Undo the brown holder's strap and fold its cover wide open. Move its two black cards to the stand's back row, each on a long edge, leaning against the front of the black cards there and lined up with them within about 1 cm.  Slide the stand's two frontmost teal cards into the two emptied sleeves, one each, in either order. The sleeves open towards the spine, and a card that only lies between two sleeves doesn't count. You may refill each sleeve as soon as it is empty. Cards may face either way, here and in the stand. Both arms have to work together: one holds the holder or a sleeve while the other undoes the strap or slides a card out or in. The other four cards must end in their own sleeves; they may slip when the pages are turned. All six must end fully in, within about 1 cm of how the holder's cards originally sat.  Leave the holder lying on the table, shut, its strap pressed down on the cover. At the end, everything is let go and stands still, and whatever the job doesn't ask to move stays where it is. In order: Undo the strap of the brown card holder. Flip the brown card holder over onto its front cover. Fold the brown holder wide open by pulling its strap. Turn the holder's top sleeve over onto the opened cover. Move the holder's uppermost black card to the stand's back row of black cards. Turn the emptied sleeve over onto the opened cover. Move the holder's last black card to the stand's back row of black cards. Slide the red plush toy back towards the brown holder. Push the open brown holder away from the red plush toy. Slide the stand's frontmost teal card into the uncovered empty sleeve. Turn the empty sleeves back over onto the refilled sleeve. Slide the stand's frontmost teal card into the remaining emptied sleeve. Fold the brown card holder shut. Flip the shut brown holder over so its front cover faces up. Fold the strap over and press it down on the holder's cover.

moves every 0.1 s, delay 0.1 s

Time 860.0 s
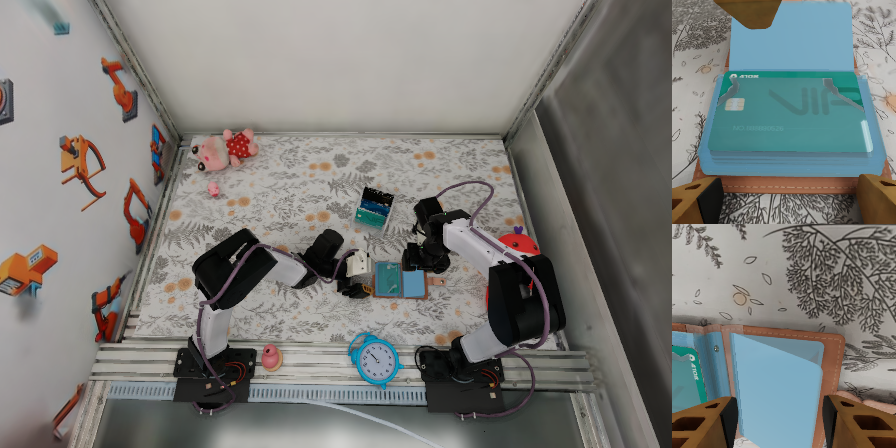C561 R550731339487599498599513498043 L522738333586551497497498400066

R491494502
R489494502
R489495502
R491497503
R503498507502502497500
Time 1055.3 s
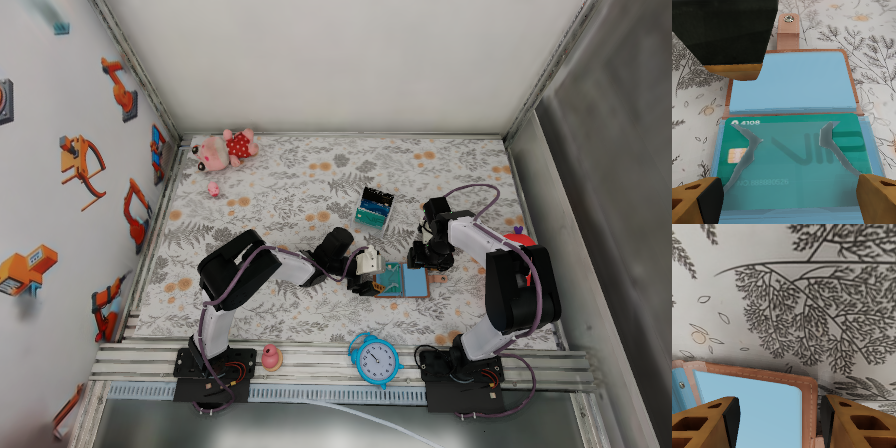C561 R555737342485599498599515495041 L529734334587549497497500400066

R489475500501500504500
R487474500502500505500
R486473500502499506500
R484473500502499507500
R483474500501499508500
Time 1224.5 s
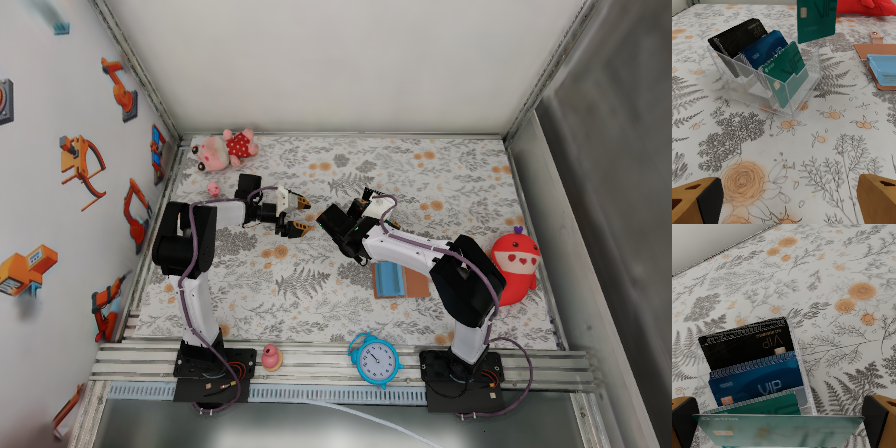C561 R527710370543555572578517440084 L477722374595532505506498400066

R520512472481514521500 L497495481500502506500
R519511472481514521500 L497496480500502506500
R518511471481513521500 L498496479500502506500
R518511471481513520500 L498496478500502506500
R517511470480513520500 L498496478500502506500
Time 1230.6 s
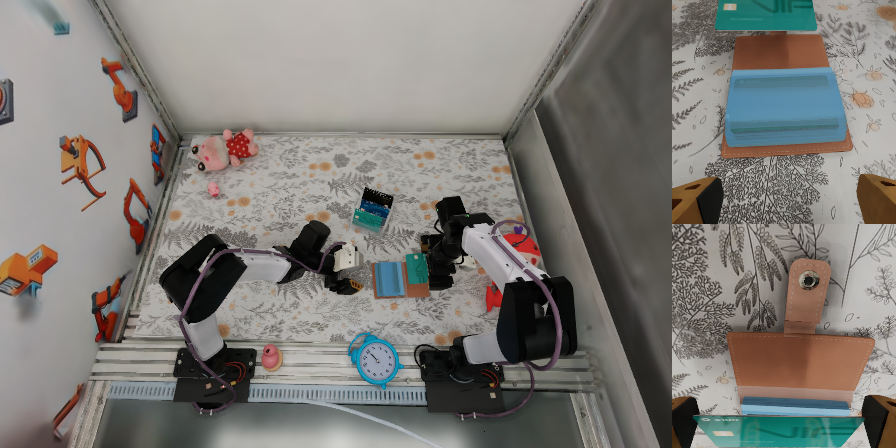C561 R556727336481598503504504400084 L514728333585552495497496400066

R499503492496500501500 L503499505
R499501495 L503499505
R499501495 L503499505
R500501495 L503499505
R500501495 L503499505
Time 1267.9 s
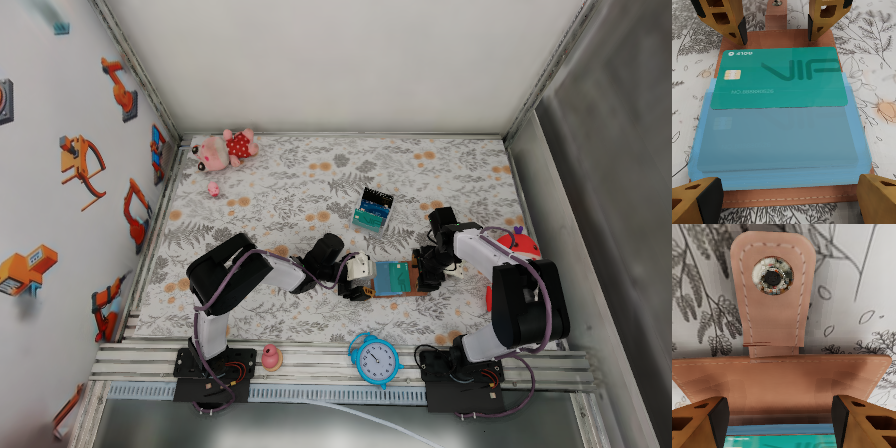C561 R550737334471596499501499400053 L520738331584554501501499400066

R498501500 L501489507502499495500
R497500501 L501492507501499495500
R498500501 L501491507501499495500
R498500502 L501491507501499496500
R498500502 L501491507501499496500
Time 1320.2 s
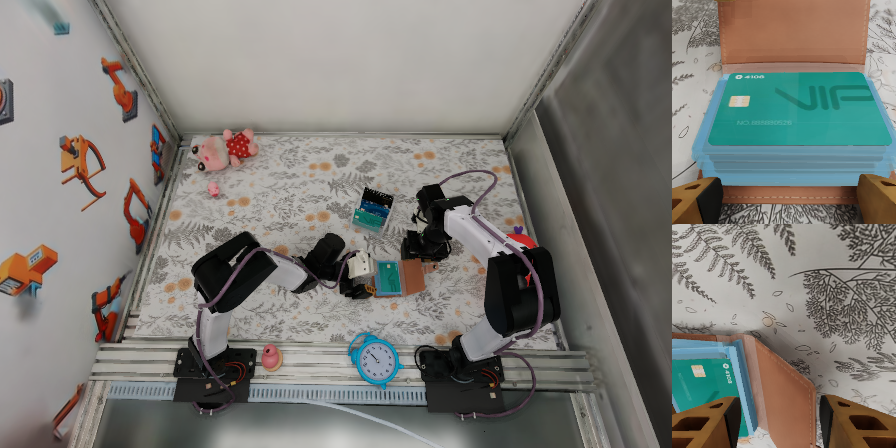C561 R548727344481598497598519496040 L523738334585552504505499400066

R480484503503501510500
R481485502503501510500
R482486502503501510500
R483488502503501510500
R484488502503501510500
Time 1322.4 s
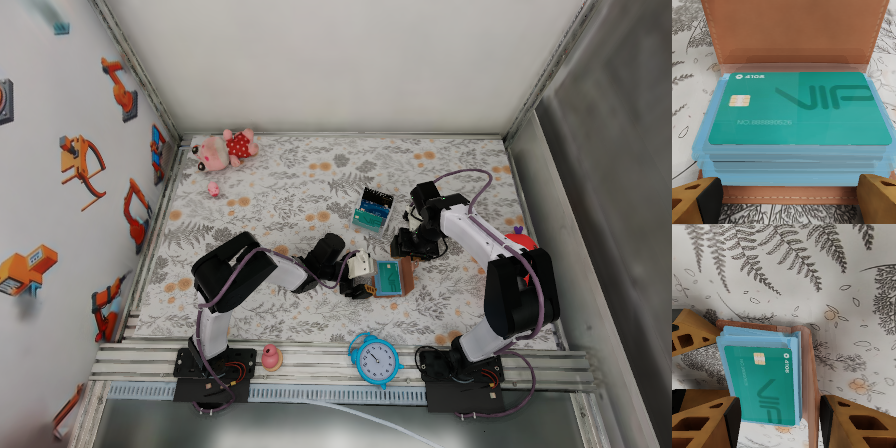C561 R540723344469595496595531497040 L523738334585552504505499400066

R512498505504502496500
R512498505504502496500
R512498505504502496500
R509498506504502501500
R505498507504503506500
R502498507504502511500
R501498506503502513500
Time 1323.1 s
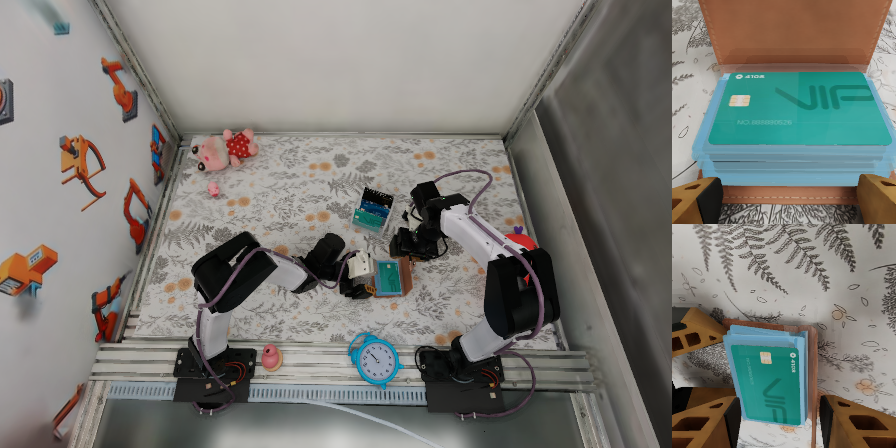C561 R539723344464593496593536496040 L523738334585552504505499400066

R500498506504501515500
R498497506504501516500
R498498505505500515500
R498497505505500514500
R501498504505500510500
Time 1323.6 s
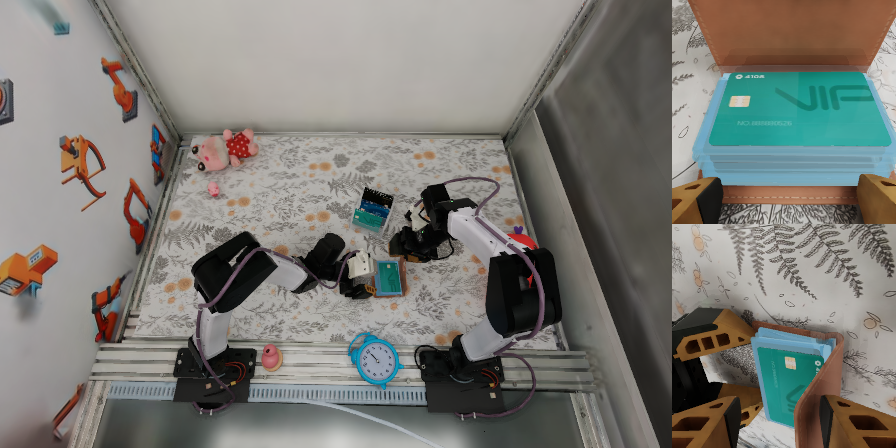C561 R536723345447584497584553493040 L523738334585552504505499400066

R503498505505500506500
R506499504505500502500
R507499504504500500500
R509500503504500500500
R509500503504501499500
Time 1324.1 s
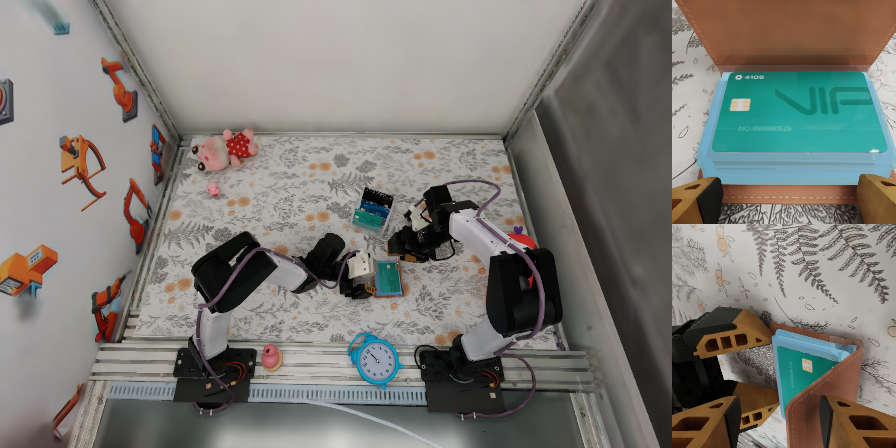C561 R534723345442581497581558494040 L523738334585552504505499400066

R509501503504501499500
R510501504504501499500
R510501503504501499500
R510501503503501499500
R510501503503501499500
R510501503503501499500
R510501503503501498500
R510501503503501498500 L499497500500504499500
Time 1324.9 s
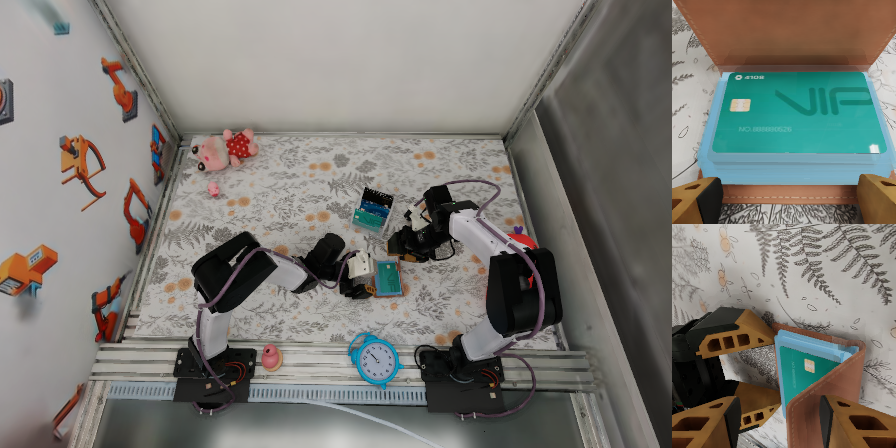C561 R535723345441581498581558495040 L523738334585552504505499400066

R508501502503501498500 L498494500499508499500
R507501501503500498500 L497489500500508497500
R508501502503500498500 L497485498499508496500
R508501502503501498500 L495478498500506494484
R508501501503501498500 L493471499500504492484
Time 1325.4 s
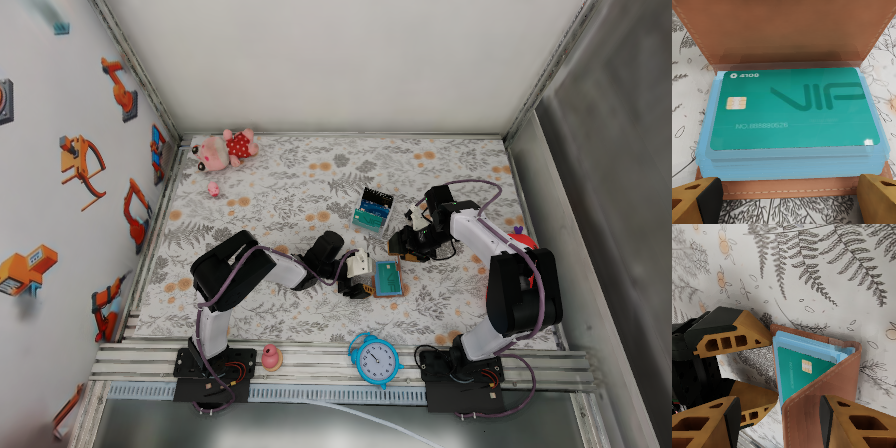C561 R535723345441581498581559495040 L521738334585552499501498400059

R508501501503501498500 L495464498501504489466
R508501502503501498500 L499458499502504486474
R507500502503501498500 L508454503504503484470
R507500503503501499500 L514451506506503482482
R507500503503501498500 L515452508507502483491
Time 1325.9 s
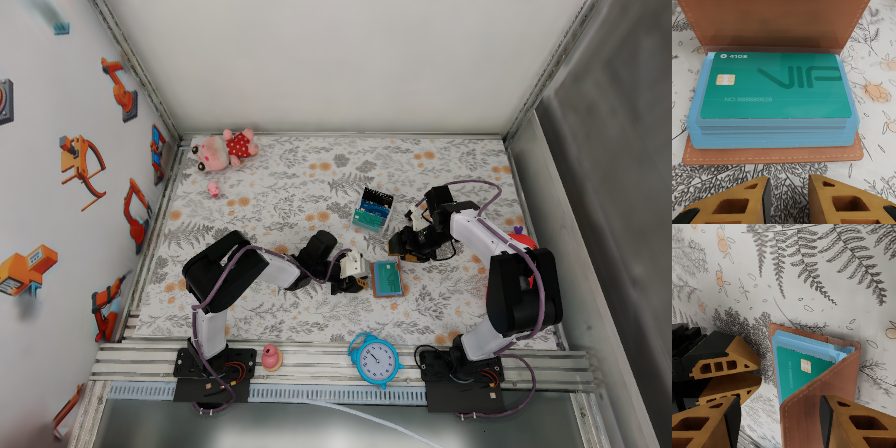C561 R535723345441581498581558495040 L517736331586551495500491400007

R507500502503501498500 L514455508509503484500
R507500502503501498500 L513457508509503485500
R507500502503501498500 L512458508509503486500
R507500502503501498500 L512459508509503486500
R507500502503501498500 L512459508510503486500
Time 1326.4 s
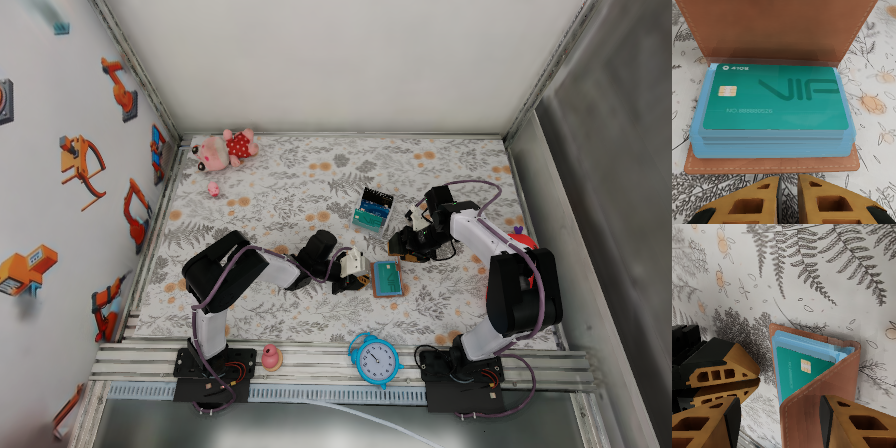C561 R535723345441581498581559495040 L518735331587550495500490401006

R507500502503501498500 L512459508510503486500
R506501502 L512459508510502486500
R504502502 L512459508510503486500
R504503501 L511459508509503487500
R504503501 L511459508510503487500
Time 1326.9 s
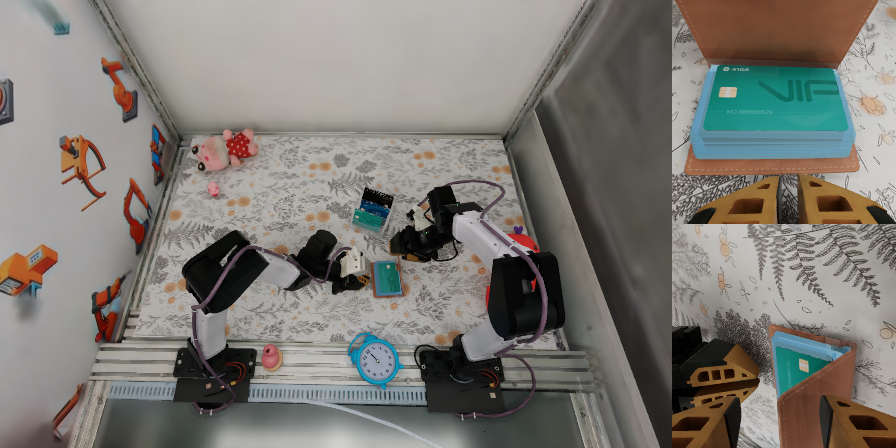C561 R536722346441581500581559495040 L518735331587549495500490401006

R504503501 L511459508510503487500
R504502501 L511459508510503487500
R504502501 L511460508509503487500
R503502501 L511460508509503487500
R503502501 L511464508509502488500
R504502501 L510469508508502489500
R503502501 L509470508508501490500
R503502501 L509471508508501490500
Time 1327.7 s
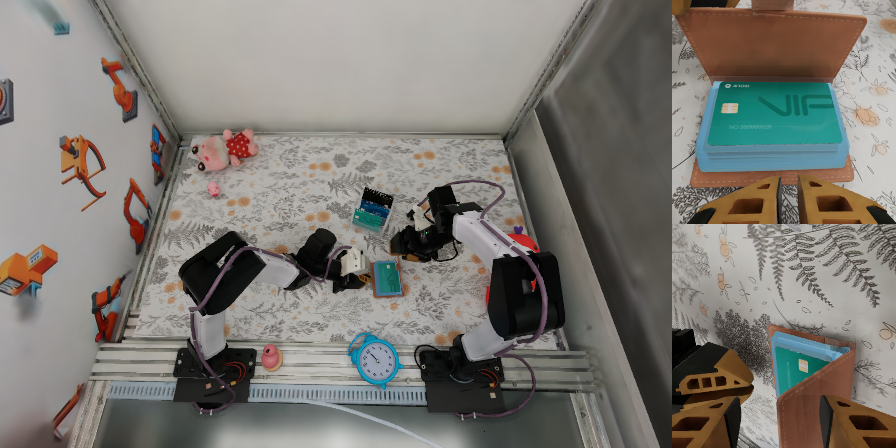C561 R536722346441581500581559495040 L519732331588547495499491400006

R503502501 L509471508508501490500
R504502501 L509471508508501490500
R503502501 L509471508508501490500
R503502501 L508472507507501490500
R503502501 L508474507507501491500
R503502501 L507478505506501492500
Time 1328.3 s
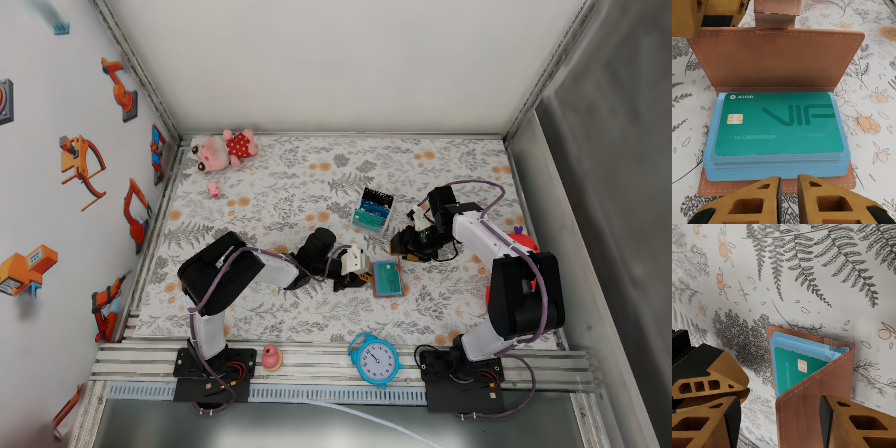C561 R536722346441581500581559495040 L520730332589545496499493400006

R503502501 L506479505505501493500
R503502501 L506480505505501493500
R502502501 L506480505505501493500
R502501501 L506480505505501493500
L506480505505501493500
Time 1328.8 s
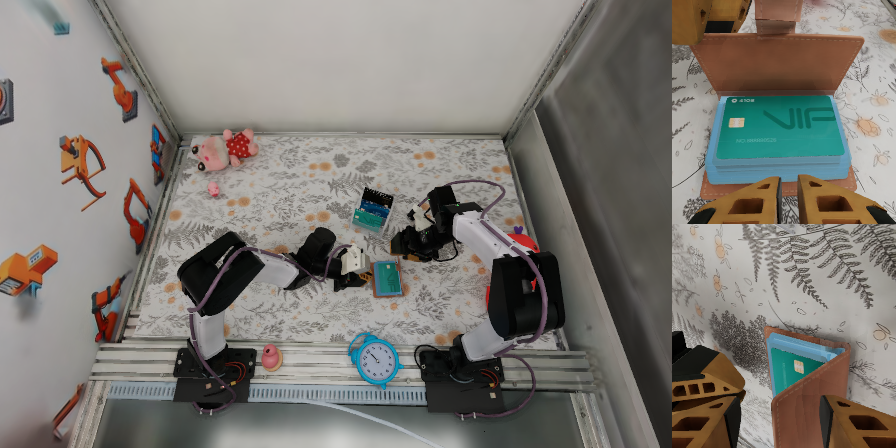C561 R536723346442582501582558496040 L520730332589545496499494400006

L506480505505501493500
L506480505505501493500
L505482504504501494500
L504487504503501496500
L502493503502501498500
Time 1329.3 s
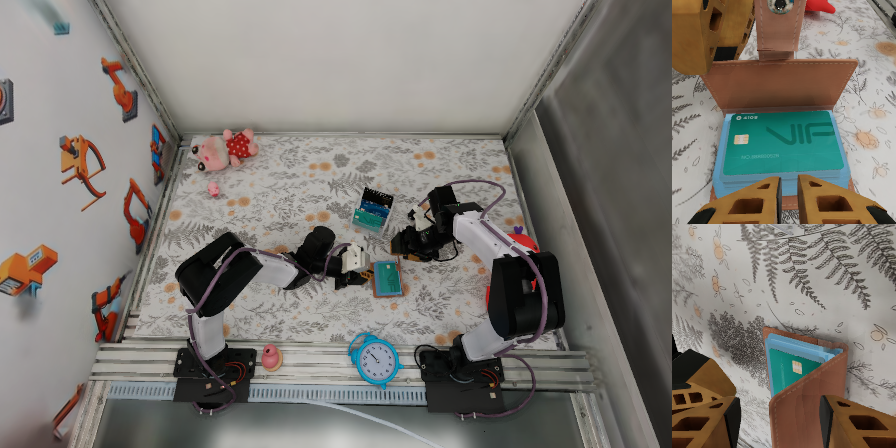C561 R537723346443582501582557496040 L521726332591540496497497400006

L501496503
L501497504
L501497504
L501497504
L501497504
L501497504
L501497504
L502497503
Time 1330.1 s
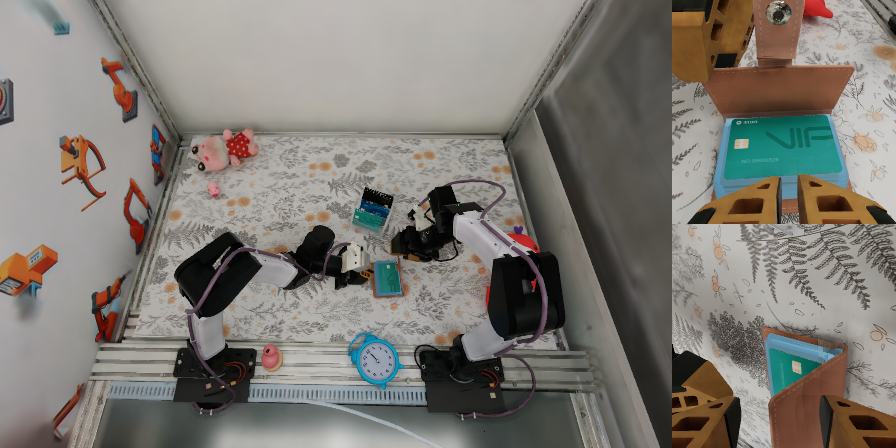C561 R537723346443582501582557496040 L521726332592540496497496400006

L502497502
L502498502
hold
hold
hold
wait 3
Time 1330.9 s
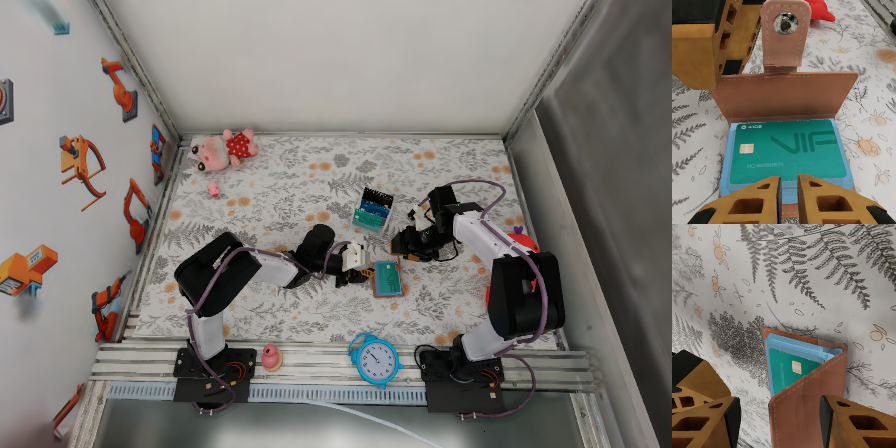C561 R537723346443582501582557496040 L521725333592539496497497400006

hold
hold
R495500500500500504500
R491499500500500506500
R488500499500500508500
R486501497499500510500
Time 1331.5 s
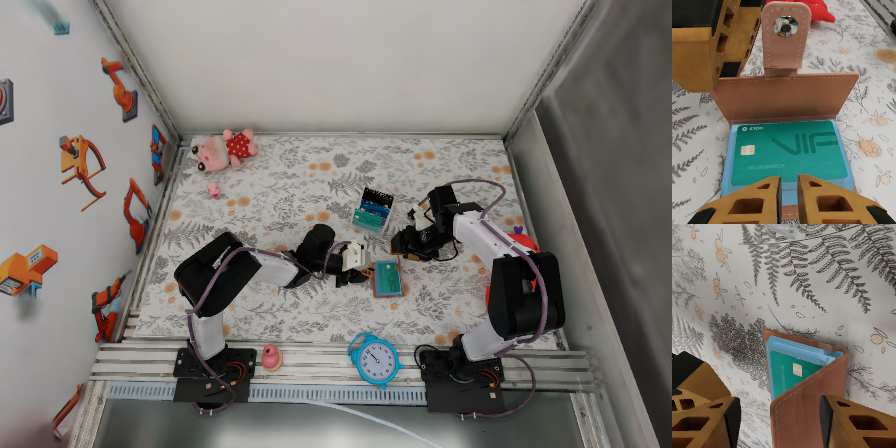C561 R536723347442581502581558497040 L521725333592539496497498400006

R484503494498500511500
R484503493497500511500
R485501494497500509500
R485502494498500507500
R485503494498500506500
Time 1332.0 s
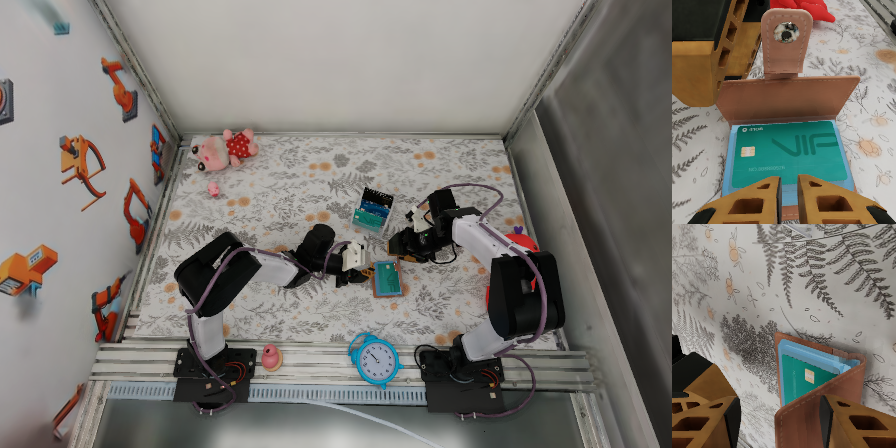C561 R534724346436577503577564497040 L521725333592539496497498400006

R485505492497500505500
R485502493497499505500
R487501493497499505500
R489500494497499504500
R490501493497499504500
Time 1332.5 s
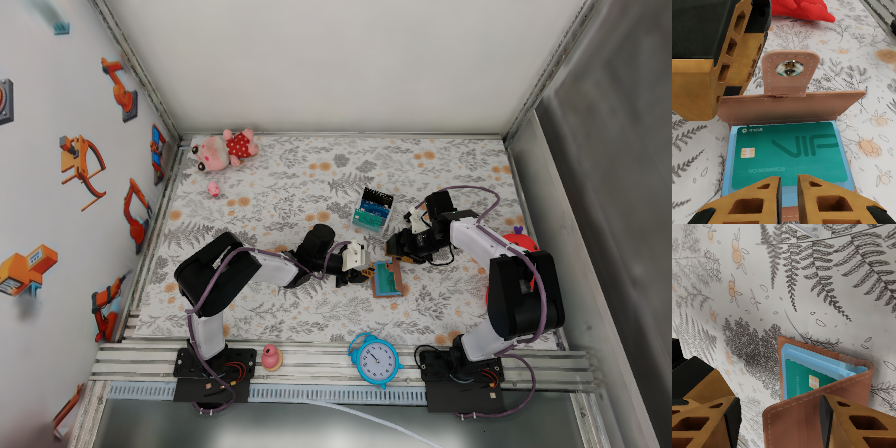C561 R532725346436577504577564497040 L521725333592539496497498400006

R490501493497499504500
R491501493497499504500
R491501492497499504500
R491501492497499504500
R491501492497499504500
R491500493497499504500
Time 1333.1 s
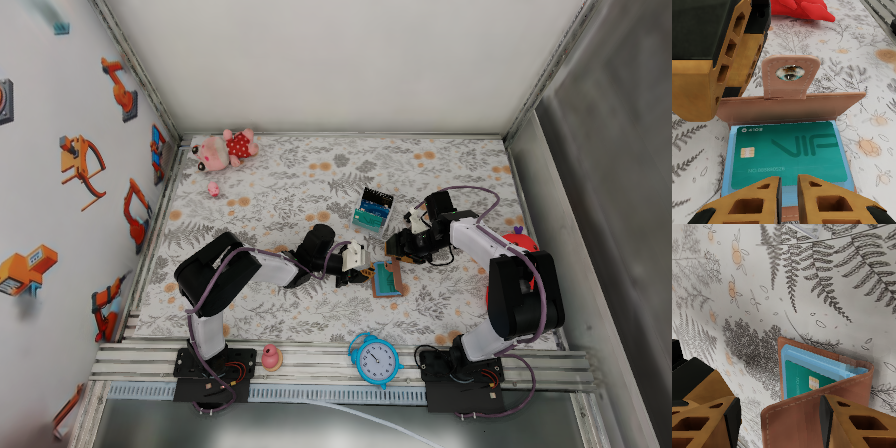C561 R532725346436577504576564497040 L521725333592539496497498400006

R491500493497499504500
R491500493497499504500
R491500493497499504500
R490500493497499504500
R492500493497499503500
R494500495498500502500
R496500497
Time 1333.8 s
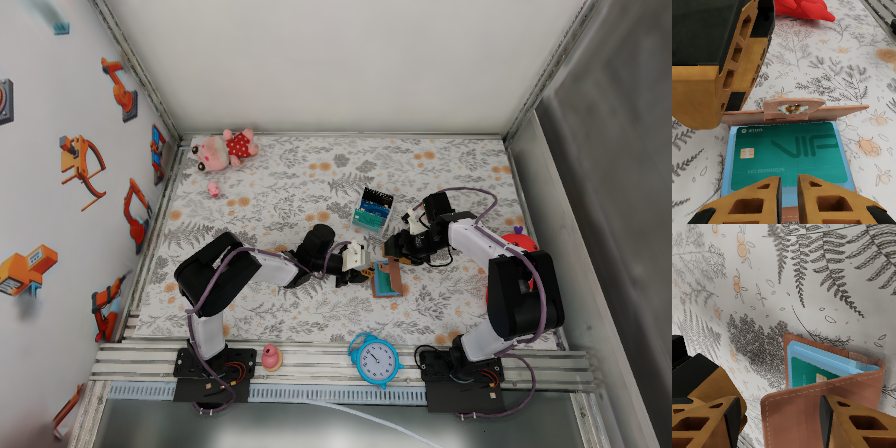C561 R531725345434575502575566496040 L521725333592539496497498400006

R497500497
R497500498
R497499498
R497499498
R497499498
R497499498
R497499498
R498500498
R498500498
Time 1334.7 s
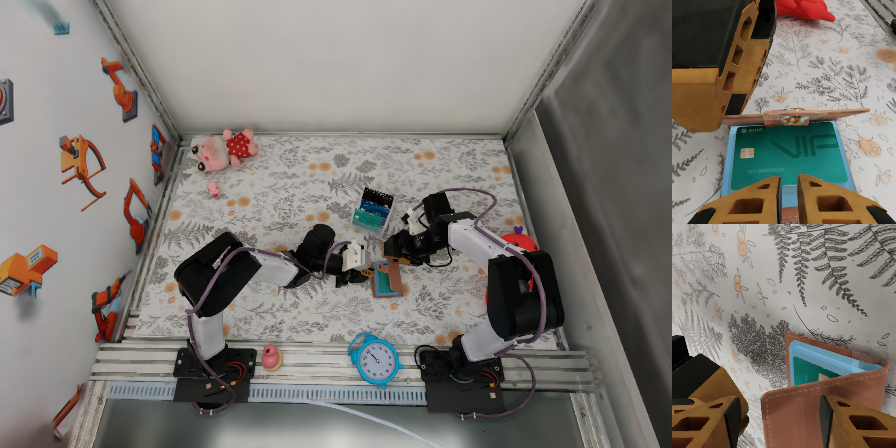C561 R530725345434575502575566496040 L521725333592539496497498400006

hold
hold
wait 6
R497502499 L496504500
R494504498 L493508500
R493507498 L491512500500500501500
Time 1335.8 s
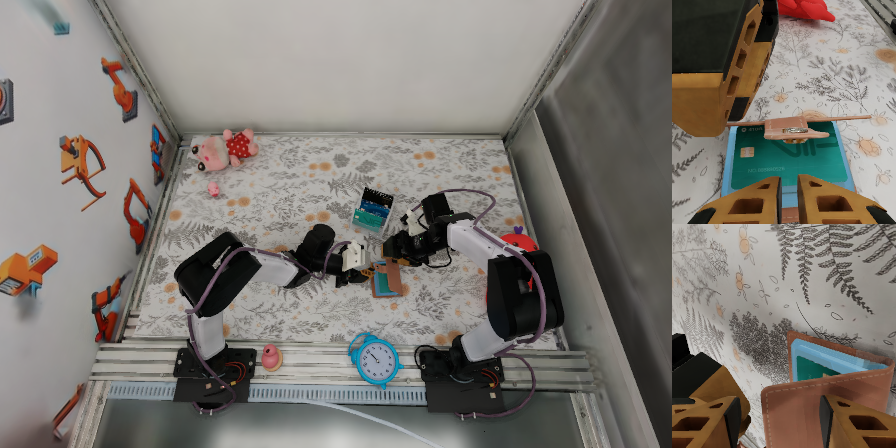C561 R529726344433574502574567496040 L521725333592539497497498400006

R494508498 L489516498500500503500
R495509497 L489518495500501504500
R496509497499500500494 L489521494499501504500
R498510497499499499494 L489523494498501505500
R498510496 L488525493497500506500
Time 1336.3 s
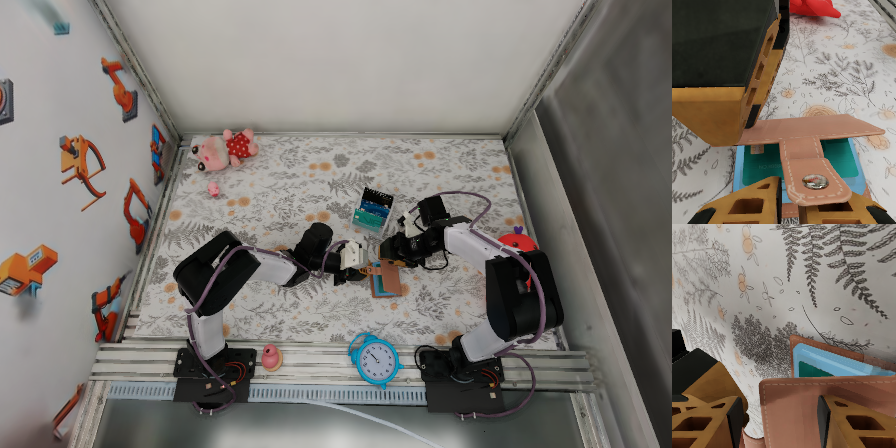C561 R527727344432574503574568496035 L520726335592540498498500400006

R498511496 L488525492497500506500
R498511496 L489523492497500506500
R498511496 L490522493497500506500
R499511496 L490520494497500505500
R499510496 L491519494497500505500
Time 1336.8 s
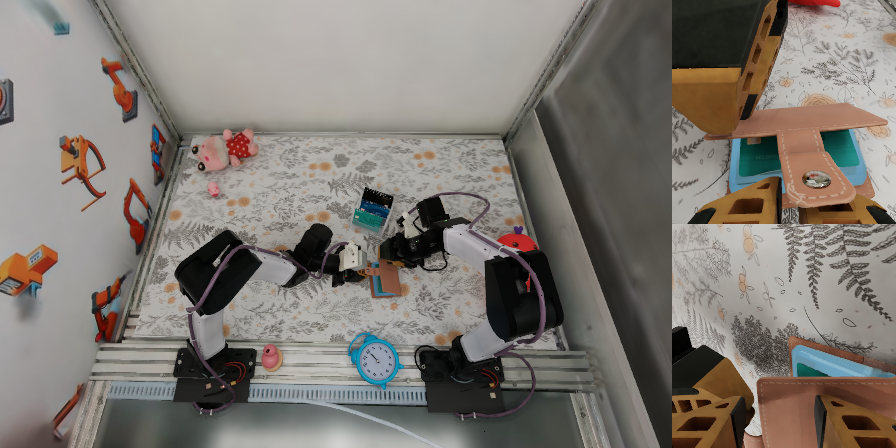C561 R527727344432573503573568496035 L519728334591542497497500400006

R499510496 L491518495497500504500
R500510496 L492517494497500504500
R500510496 L492517494498500504500
R500510496 L492516494498500504500
R500510496 L492516494497500504500
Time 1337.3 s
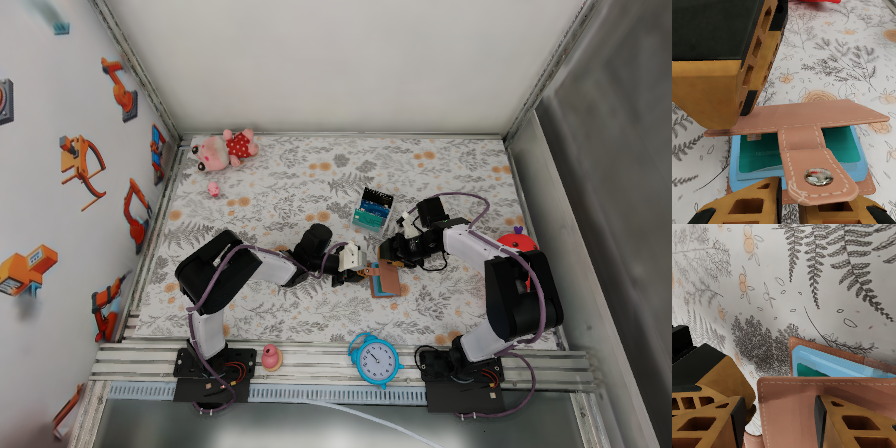C561 R527727344432573503573568497035 L518728335591542497497500400006

R500510496 L492516494497500504500
R500510496 L493516494497500504500
R500509496 L493516494497500503500
R501509496497500498500 L493515495497499503500
R501509496497500498500 L493515495497499503500
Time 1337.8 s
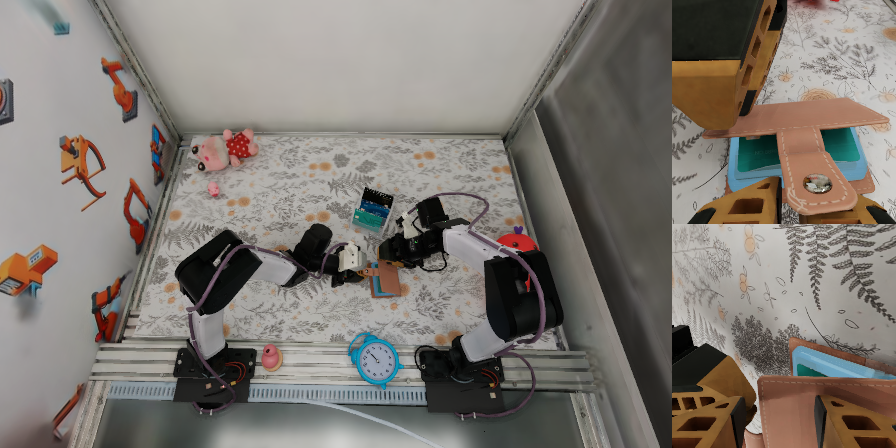C561 R526727344432573504573568497035 L518729334590543497497500400006

R501509497497500498500 L493515495498500503500
R501509496497500498500 L493515495498500503500
R501509496497500498500 L493515495498499503500
R501509496497500498500 L493514495498499503500
R501509496497500498500 L493514495498499503500
R501509496497500498500 L493514495498499503500
R501509496497500498500 L493514495498500503500
R501508496497500498500 L493514495498499503500
R501508496497500498500 L494513496498499503500
R501508496497500498500 L495511497
R501508497497500498500 L495510497
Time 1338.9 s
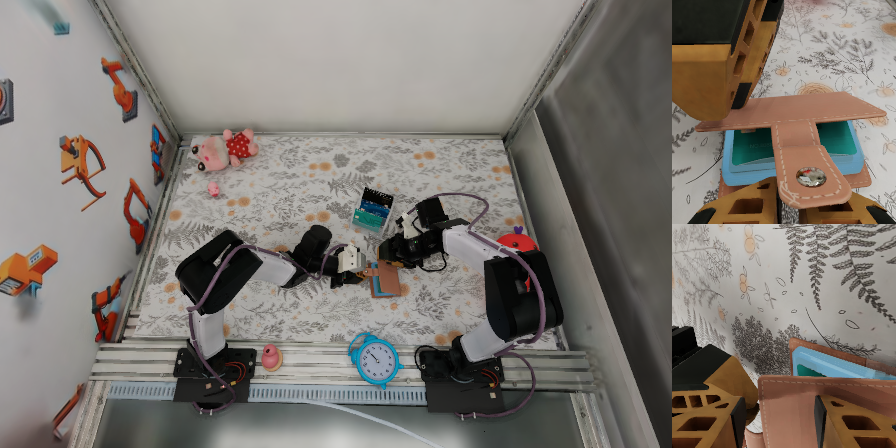C561 R526728344432573504573568497035 L518730334590543497497499400006

R501508496497500498500 L495510497
R501508497498500498500 L495510497
R501508496498500498500 L495510497
R502508496498500498500 L495510497
R502508497497500498500 L496509498
R502508496497500498500 L498506500
R502508496497500498500 L499502501
R502508496497500498500
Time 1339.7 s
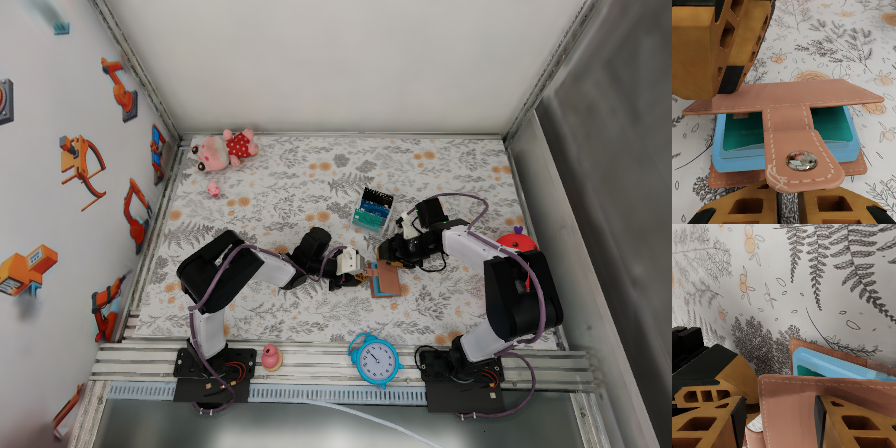C561 R526728344432573504573568497035 L516732333589545496497497400006

R502508497497500498500
R502510495497500498500 L497504501500500502500
R502513493497500498500 L493508501501500504500
R502515493498500498492 L490510501500500505500
R502516492497500497492 L488511500500500506500
R502515492497500497495 L488510499500500506500
R502514492496500497495 L488507498500501505500
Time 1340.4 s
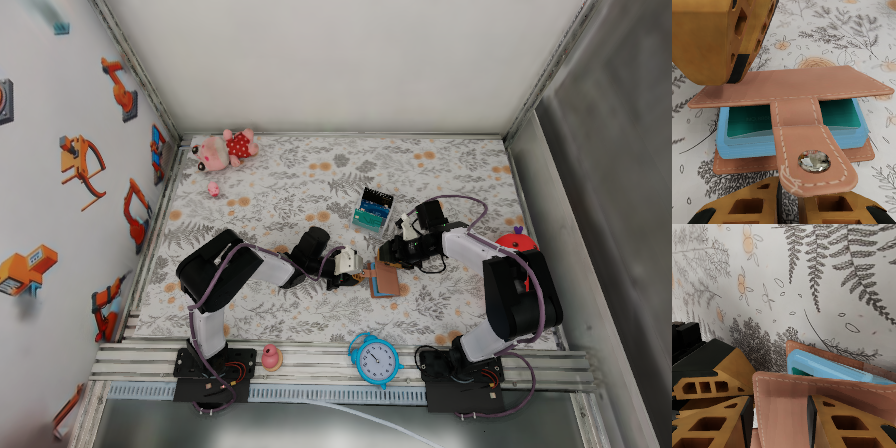C561 R526729344431572505572569498027 L514735334587549497498498400006

R503515492496500497495 L488503498500501505500
R503512495497500497500 L488500499500501504500
R505507498498501497500 L491494500501501502500
R505507498498501497500 L493493500
R505507497498501497500 L495493499
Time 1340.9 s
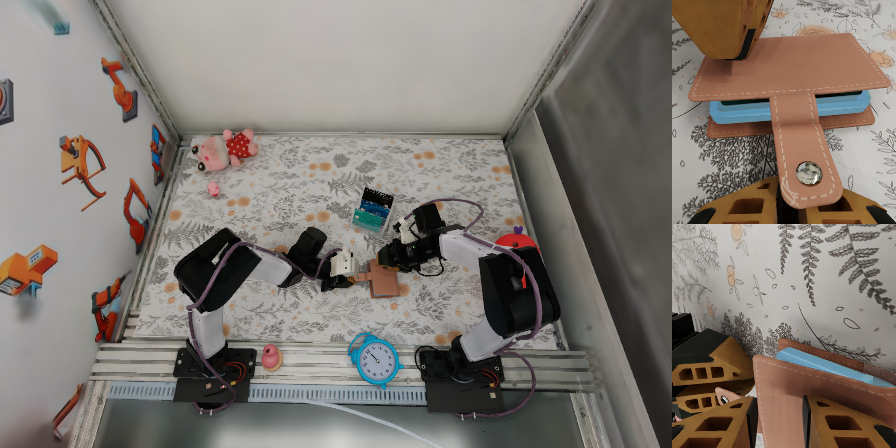C561 R525732342431572503572569498023 L510738334584554497498497400006

R506506498498501497500 L497493499
R506506497498501497500 L498493499
R506506497498501497500 L498493499
R506506497497501497500 L498493499
R506506497497501497500 L498493499
R506506497498501497500 L498493499
R506506498498501497500 L498493499
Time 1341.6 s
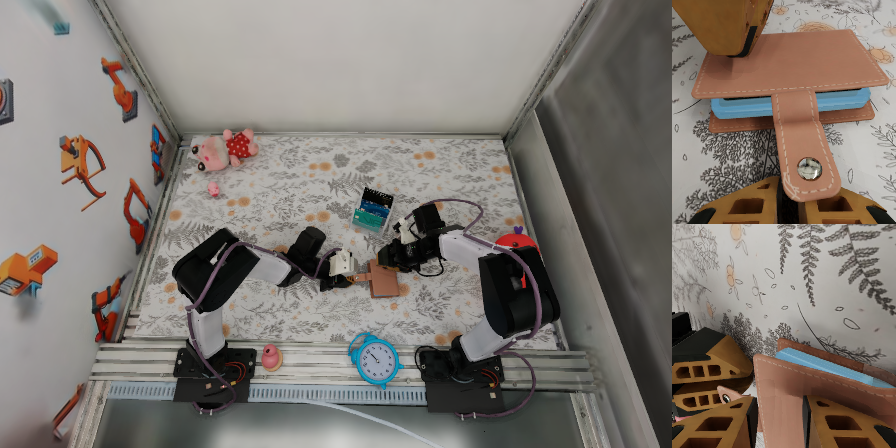C561 R525732342431572503572569498023 L509738333584555496498497400006

R506505498498501497500 L500493499
R506505499498501497500 L502493500
R506504499498501497500 L503493501
R506504499498501497500 L503493501502501498500
R506504499498501497500 L503493501502501498500
R506504499498501497500 L503493501502501498500
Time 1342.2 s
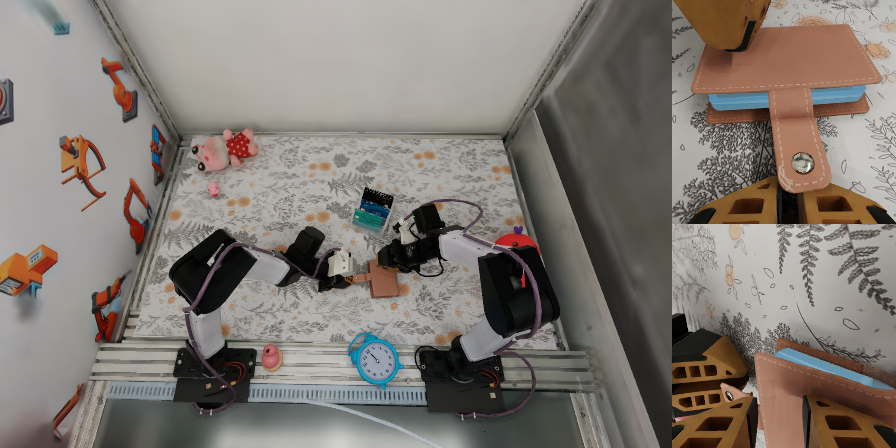C561 R525732342431572502572569498022 L508738333583556496498496400006

R506504499498501497500 L504494502502501498500
R505504499498501497500 L504493502502501498500
R505504499498501497500 L504493502502501498500
R505504499498501497500 L504493502502500498500
R505504499499501497500 L504493502502500498500
R505504499499501497500 L497491501
R504503499498501497500 L489489500502501500500
R504503499498501498500 L486476499502501502519
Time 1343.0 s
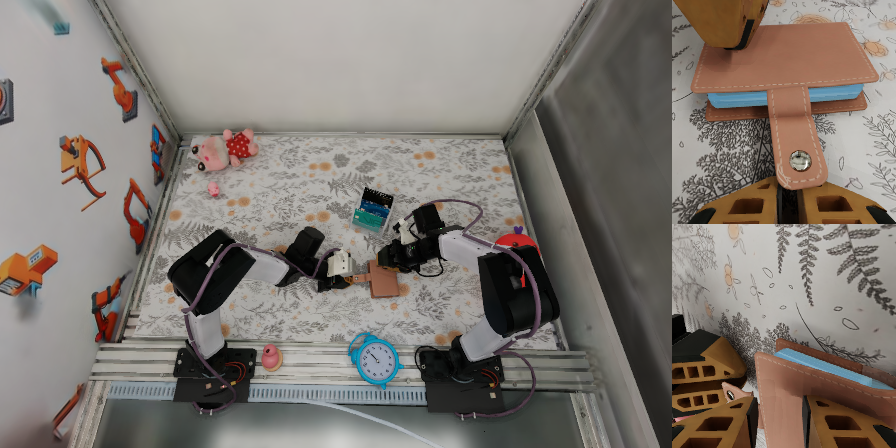C561 R525733342431572502572569497022 L507737333582557497499496400006

R503501499 L487465499502501505519
R503492500 L495465496500494508522
R504485501 L501473497498487512512
R511473502500501498508 L504482499496480514518
R518461504501501499508 L506485499495476515513
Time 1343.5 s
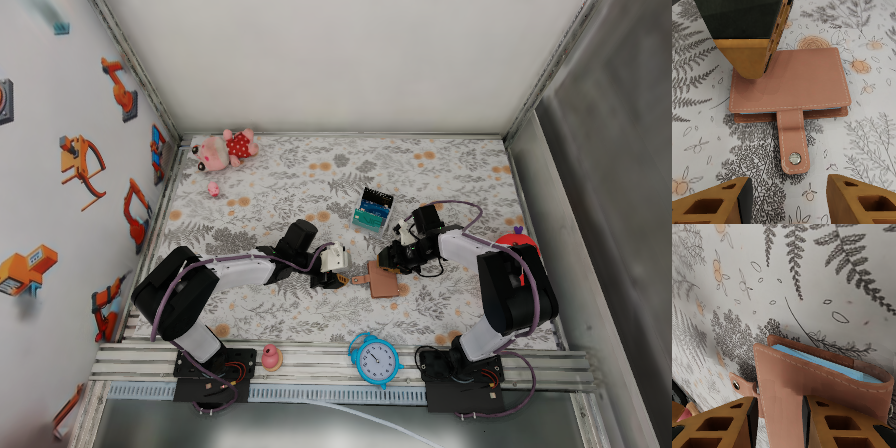C561 R526733341433574499574567494025 L504725331578563504506500400041

R529459507504500501521 L505484503495473515519
R538460510507500503517 L504481507496471514512
R531468508507498503509 L503484509497476510506
R530470505507496504516 L504492508494476509500
R531468505508495505516 L506498507492476508500
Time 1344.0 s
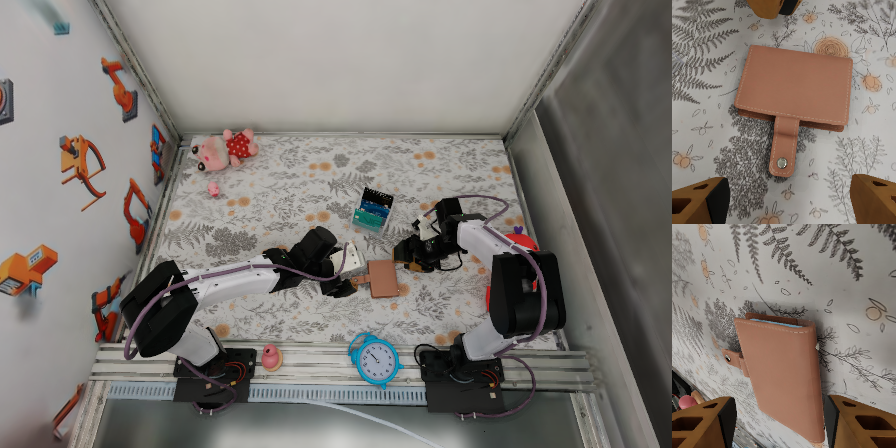C561 R539727341435576498576565490052 L506720330563575519530499405059

R528470507508496506509 L509498506493479506500
R530472506507497506517 L512503505491479506507
R530473504506496506517 L512508504489477507507
R526476505505497506509 L511508504491480506500
R529475505506497506517 L512507503491480506505
